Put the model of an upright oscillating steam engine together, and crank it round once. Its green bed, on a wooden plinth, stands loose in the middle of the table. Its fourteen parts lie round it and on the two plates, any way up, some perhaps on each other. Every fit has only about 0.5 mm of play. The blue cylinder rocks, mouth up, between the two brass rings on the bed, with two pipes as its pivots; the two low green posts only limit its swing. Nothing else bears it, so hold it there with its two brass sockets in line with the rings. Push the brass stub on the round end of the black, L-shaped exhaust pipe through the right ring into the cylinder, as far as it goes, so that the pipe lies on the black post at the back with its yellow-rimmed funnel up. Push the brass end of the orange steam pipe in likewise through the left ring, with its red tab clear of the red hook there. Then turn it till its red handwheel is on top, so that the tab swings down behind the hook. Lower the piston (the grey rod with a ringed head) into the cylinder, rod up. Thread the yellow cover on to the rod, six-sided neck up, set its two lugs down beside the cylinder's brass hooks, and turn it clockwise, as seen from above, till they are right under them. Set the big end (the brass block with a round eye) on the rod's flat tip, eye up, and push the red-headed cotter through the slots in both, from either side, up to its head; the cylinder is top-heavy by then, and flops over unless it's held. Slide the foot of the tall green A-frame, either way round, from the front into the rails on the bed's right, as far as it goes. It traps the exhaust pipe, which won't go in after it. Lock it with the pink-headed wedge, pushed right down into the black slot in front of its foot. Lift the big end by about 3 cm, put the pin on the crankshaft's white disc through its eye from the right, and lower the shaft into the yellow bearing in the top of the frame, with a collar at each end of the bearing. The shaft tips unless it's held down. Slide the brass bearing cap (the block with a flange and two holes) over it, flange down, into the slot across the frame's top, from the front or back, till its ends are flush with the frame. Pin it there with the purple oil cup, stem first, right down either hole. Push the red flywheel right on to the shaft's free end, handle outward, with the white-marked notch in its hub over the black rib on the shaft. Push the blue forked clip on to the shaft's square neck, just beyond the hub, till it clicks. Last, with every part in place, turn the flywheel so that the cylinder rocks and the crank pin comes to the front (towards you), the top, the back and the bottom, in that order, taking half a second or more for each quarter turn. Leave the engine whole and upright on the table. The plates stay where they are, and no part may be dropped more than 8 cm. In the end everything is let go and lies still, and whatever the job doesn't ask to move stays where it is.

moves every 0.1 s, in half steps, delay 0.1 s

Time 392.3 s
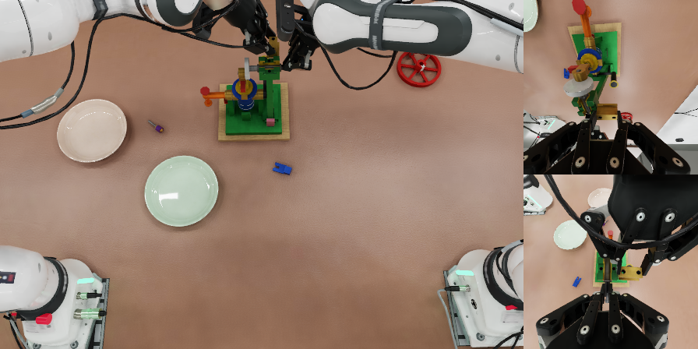C571 R512703387462593497497502600011e611604304 L504697399551586497503501600044e388614318

L481494507502490501490
L484494502502492501490
L490494501
L494496500
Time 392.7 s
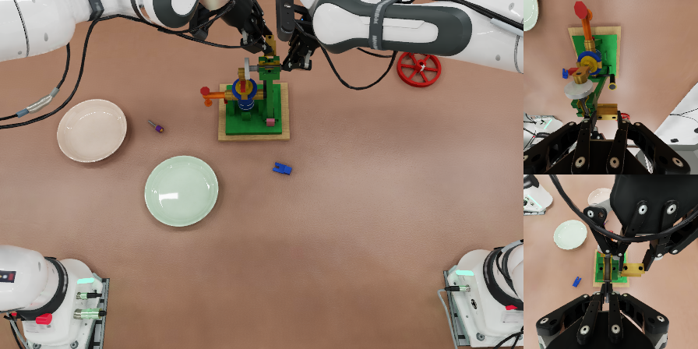C571 R512703387462593497497502600011e611604304 L502697400551586500500500600044e387613317

hold
hold
hold
L502502501
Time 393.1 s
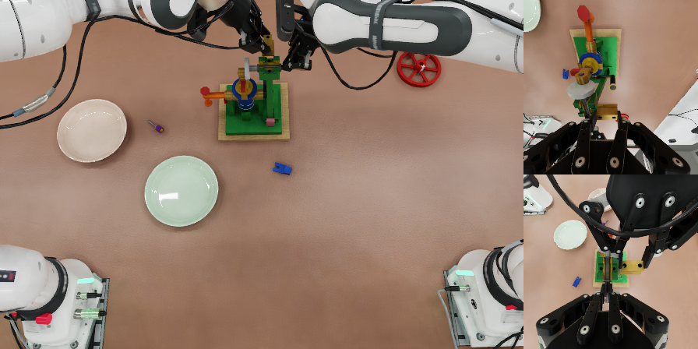C571 R512703387462593497497502600011e611604304 L501697400551586501498500600044e387612315

L503502503
L503502503
L503502503
L503502503
L503502503
L503502503
L504502499
L503502495500498500490
L502502493
L504502491
L504500491
L503498489
L501498489
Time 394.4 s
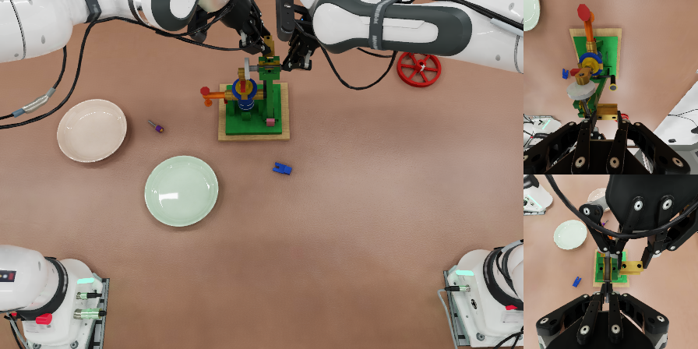C571 R512703387462593497497502600011e611604304 L501697399551586501498500600044e387612315

L501498489
L500498485
L499496482
L500496484
L499496486
L495494489
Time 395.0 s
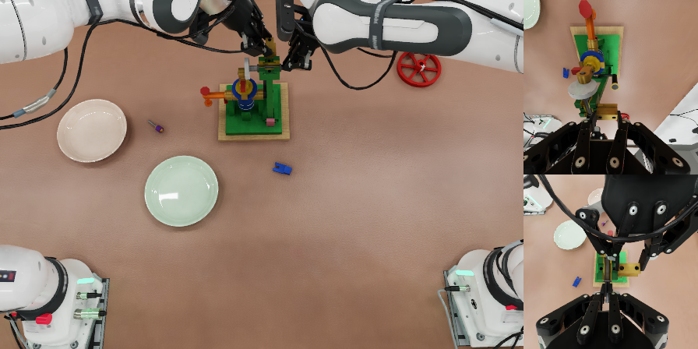C571 R512703387462593497497502600011e611604304 L502698399551586501498500600044e387612315

L495494489
L495494489
L495494489
L495496489
L495498489
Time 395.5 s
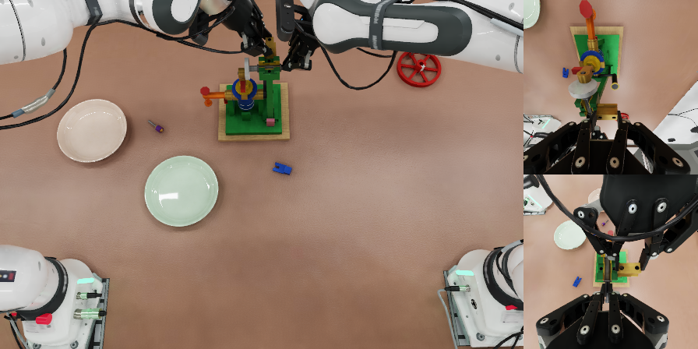C571 R512703387462593497497502600011e611604304 L502697398551586502497499600044e387611314

L496502491
L498502492
L499502496
hold
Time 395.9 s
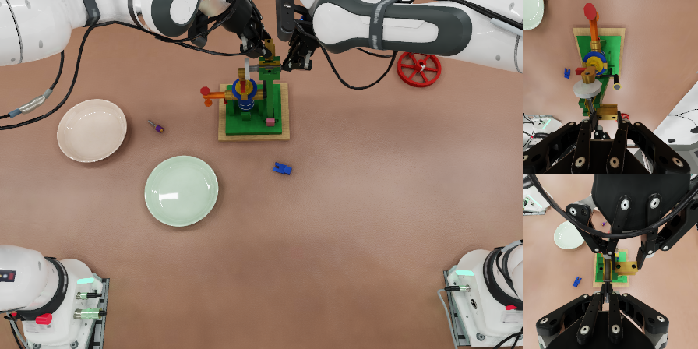C571 R512703387462593497497502600011e611604304 L501696397551586502497499600044e387610313

L500502506
L500502506
L500502506
L500502506
L500502506
L500502506
L500502506
L501502506
L500502502
L501502496
L502502491
L501502487
L501502487
L501502487
L501502489
L501502489
L501502489
L499502490
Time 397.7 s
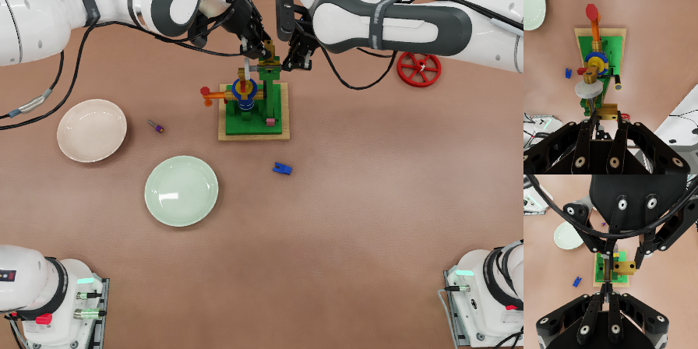C571 R512703387462593497497502600011e611604304 L501697396551586501497500600044e387610313

L500502492
L499502494
L499502496
hold
